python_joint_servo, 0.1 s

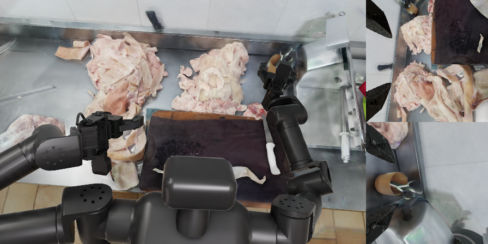R joints -33 -30 30 -77 -53 20 -36, 704 -341 122, 87 -25 -41, -28 -96 0, 94. L joints -56 110 -40 -154 -31 -25 -48, 342 230 328, 62 -18 -77, 9 98 -16, 95. Camera -24 22 1250, 36 2 -93, 8 -100 1
right.servo_j([-0.580, -0.531, 0.522, -1.341, -0.933, 0.357, -0.636])
right.gripper.move(0.094)
left.servo_j([-0.975, 1.916, -0.701, -2.693, -0.546, -0.438, -0.837])
left.gripper.move(0.095)

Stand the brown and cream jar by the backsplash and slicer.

right.servo_j([-0.457, -0.629, 0.471, -1.626, -1.021, 0.430, -0.770])
left.gripper.move(0.094)
